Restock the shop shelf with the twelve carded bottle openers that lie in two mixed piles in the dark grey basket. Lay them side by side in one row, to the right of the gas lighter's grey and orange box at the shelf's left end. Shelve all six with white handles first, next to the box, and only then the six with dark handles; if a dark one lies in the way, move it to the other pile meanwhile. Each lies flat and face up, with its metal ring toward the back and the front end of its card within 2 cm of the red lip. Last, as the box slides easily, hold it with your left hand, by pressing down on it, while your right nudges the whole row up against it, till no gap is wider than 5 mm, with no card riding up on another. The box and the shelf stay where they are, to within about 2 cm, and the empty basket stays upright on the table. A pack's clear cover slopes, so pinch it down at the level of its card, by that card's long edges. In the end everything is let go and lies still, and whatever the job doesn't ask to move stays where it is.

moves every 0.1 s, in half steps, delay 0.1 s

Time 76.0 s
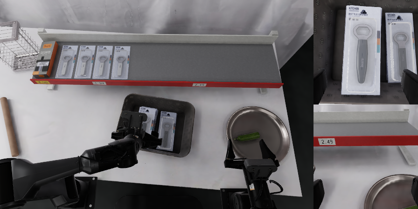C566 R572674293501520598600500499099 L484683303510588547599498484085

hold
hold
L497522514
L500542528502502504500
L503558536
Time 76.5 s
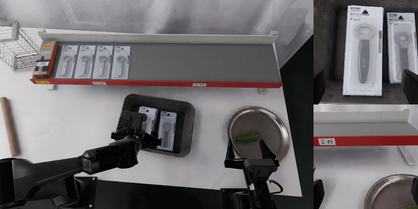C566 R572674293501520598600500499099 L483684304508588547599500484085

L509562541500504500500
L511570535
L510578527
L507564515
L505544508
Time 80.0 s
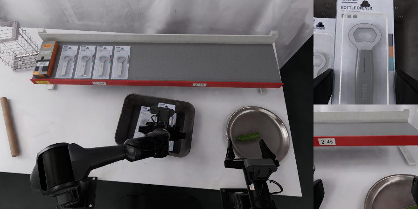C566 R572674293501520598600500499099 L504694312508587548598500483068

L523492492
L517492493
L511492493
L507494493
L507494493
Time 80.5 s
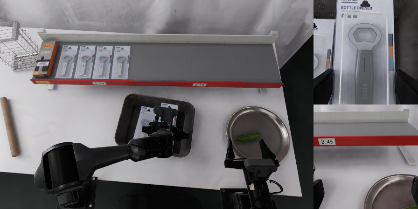C566 R572674293501520598600500499099 L507694312508587548598500483068

L506494496
L504496498
hold
hold
hold
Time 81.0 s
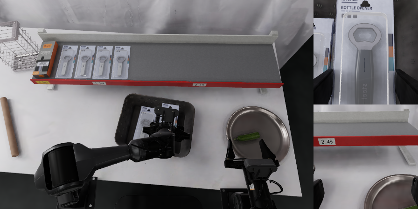C566 R572674293501520598600500499099 L508693311509588548599500483068

hold
L500530500500498500500
L502560500
L502568500
L502562502
L504550502
L504542502
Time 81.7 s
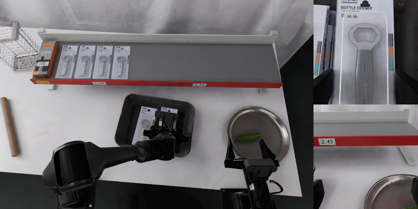C566 R572674293501520598600500499099 L507703311506588547599502484068

L502536502
L500530500
L500524500
L500518500
L500514500
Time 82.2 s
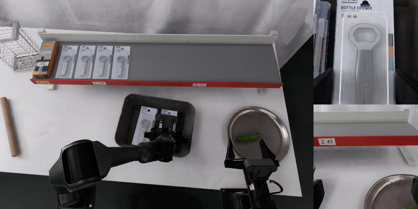C566 R572674293501520598600500499099 L508709311507588548599501484068

L498510500
L498506500
L498504500500500500514
L498504500500500500508
L498504500
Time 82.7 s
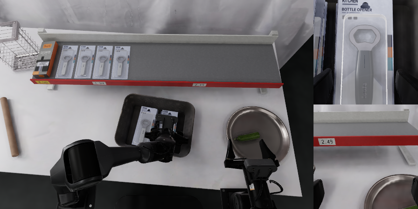C566 R572674293501520598600500499099 L508710311508588547599500483075

L498504500
L498504500
hold
hold
L500480500
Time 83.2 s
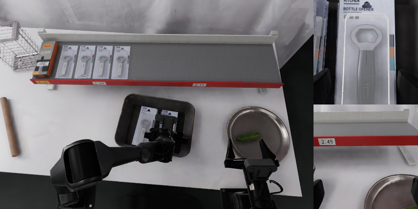C566 R572674293501520598600500499099 L508711311507588548599501483076

L500456500
L502420500
L500388500
L478380498500502500508
L453386492500504500508
L431424487500504502506
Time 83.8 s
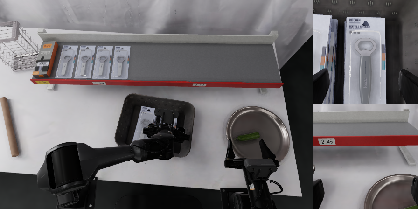C566 R572674293501520598600500499099 L507694311509587548598500482081

L421458484498504502500
L421484484
L445492490
L457494491498502500500
L461494493
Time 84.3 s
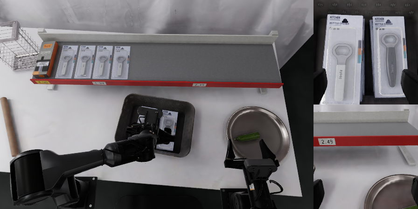C566 R572674293501520598600500499099 L493687308509587548598501480084

L463496491498504498500
L471496492
L477496494
L482494495
L484494495
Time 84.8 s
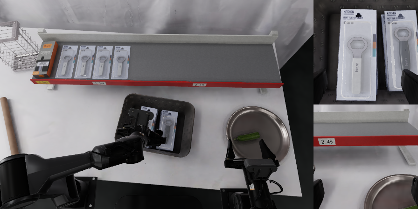C566 R572674293501520598600500499099 L487687307509588547598501479084

L484494495
L484496495
L486496497500502498500
L492496499
L498494500
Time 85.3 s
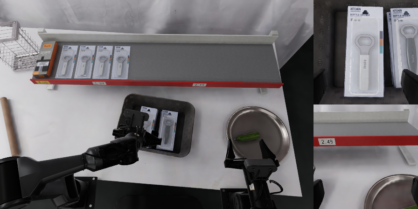C566 R572674293501520598600500499099 L483687306509588547598501479084

L500494500
L500494500
L500496500
hold
hold
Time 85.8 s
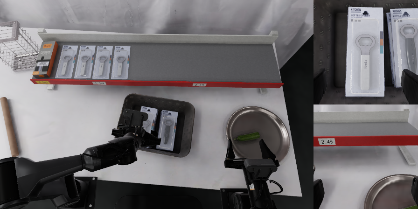C566 R572674293501520598600500499099 L483686306510588547598501478084

hold
hold
L505526514
L510552529
L513572539
L510556529
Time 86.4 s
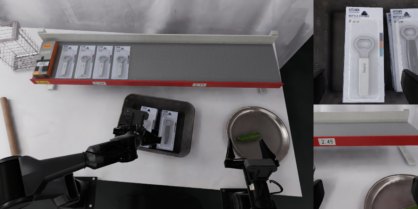C566 R572674293501520598600500499099 L484691308511588547597500478084

L508558523
L506568520
L501562514
L500546506
L500524504
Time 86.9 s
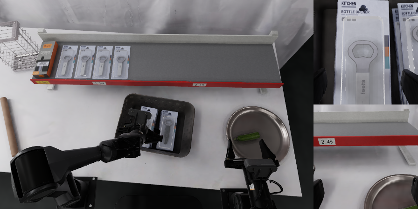C566 R572674293501520598600500499099 L485703312511588547597500477084

L500514502
L498508502
L496508500
L496508500
L496508500
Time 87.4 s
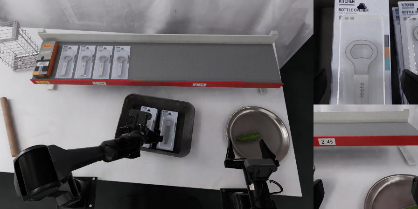C566 R572674293501520598600500499099 L485704313512587547597499477084

L498506500500500502494
L498504500500500502494
L500502500500500500488
L500500500500500500488
L500500500500500500488
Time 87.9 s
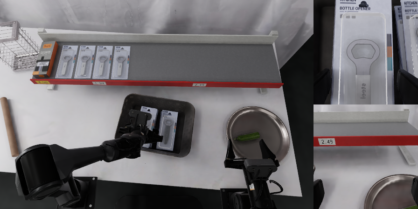C566 R572674293501520598600500499099 L485705313511588547597500478075

L500500500500500500488
L500500500500500500488
L500500500500500500494
L500500500500500500494
L500472498500500500494
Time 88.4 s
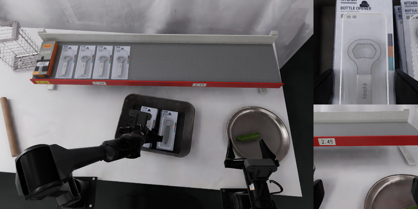C566 R572674293501520598600500499099 L485705313511588547597500478068

L502444498500500500504
L504402500500496500500
L502372504500492500500
L497360518500490500500
L492360531500488500500
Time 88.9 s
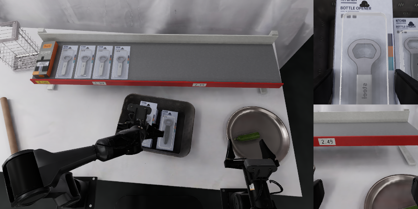C566 R572674293501520598600500499099 L486690314509587548598500481068

L490394551498490500500
L489424563498492500500
L492444571498494500500
L498468546
L496486550498496502500
